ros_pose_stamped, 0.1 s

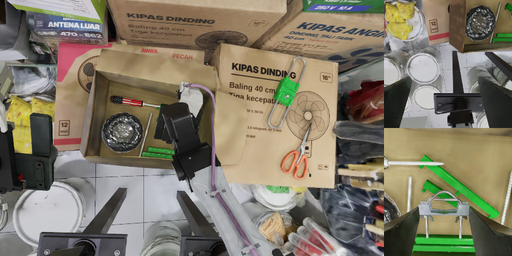R 364 -13 20, 54 13 -83, -1 -99 -16, 64. L 274 232 313, 47 1 -88, -2 -100 -3, 87. Camera 292 37 701, 10 -16 -98, 9 -98 17
right_pose: {position: {x: 0.3639, y: -0.0126, z: 0.0195}, orientation: {x: -0.957, y: 0.029, z: -0.280, w: 0.076}}
right_gripper: {position: 0.0635}
left_pose: {position: {x: 0.2740, y: 0.2318, z: 0.3134}, orientation: {x: -0.970, y: 0.014, z: -0.244, w: 0.010}}
left_gripper: {position: 0.0870}

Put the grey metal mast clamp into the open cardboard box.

right_pose: {position: {x: 0.3631, y: -0.0108, z: 0.0077}, orientation: {x: -0.956, y: 0.027, z: -0.284, w: 0.070}}
right_gripper: {position: 0.0238}
